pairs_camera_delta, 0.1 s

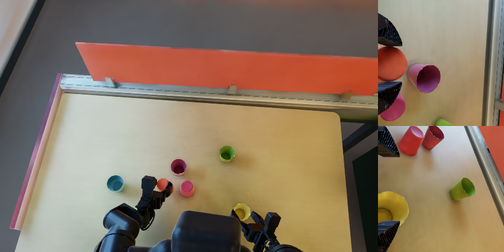R 228 373 1318, -29 -39 88, 91 18 38, 95. L -120 261 1370, 24 -31 92, 97 13 -20, 57. Camera 1495, 1 -41 -91

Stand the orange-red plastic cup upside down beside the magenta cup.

R: position x=+8 y=+4 z=+5 rotation rx=+0.4 ry=+6.5 rz=-5.2 grip=-1 | L: position x=+12 y=+6 z=+8 rotation rx=+1.9 ry=-5.0 rz=+4.6 grip=-12
